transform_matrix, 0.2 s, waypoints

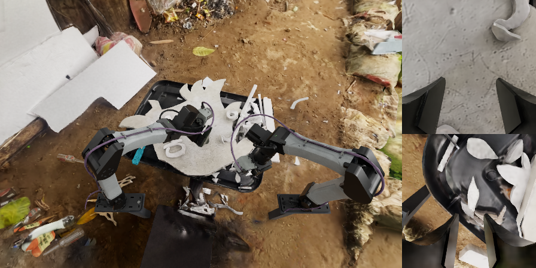R 136 -194 80, -24 30 -92, 86 50 -6, 34. L 287 37 86, 35 -60 -72, -75 -64 17, 69. Camera -150 19 961, 46 3 -89, 1 -100 -2
right matrix: -0.444 0.865 -0.236 0.136 0.811 0.499 0.304 -0.194 0.381 -0.056 -0.923 0.080; gripper: 0.034
left matrix: 0.567 -0.747 0.346 0.287 -0.478 -0.641 -0.600 0.037 0.670 0.175 -0.721 0.086; gripper: 0.069

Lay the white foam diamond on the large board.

right matrix: -0.438 0.869 -0.230 0.136 0.816 0.492 0.304 -0.194 0.378 -0.054 -0.924 0.080; gripper: 0.033
left matrix: 0.305 -0.902 0.305 0.279 -0.444 -0.418 -0.792 -0.011 0.842 0.106 -0.528 0.114; gripper: 0.070
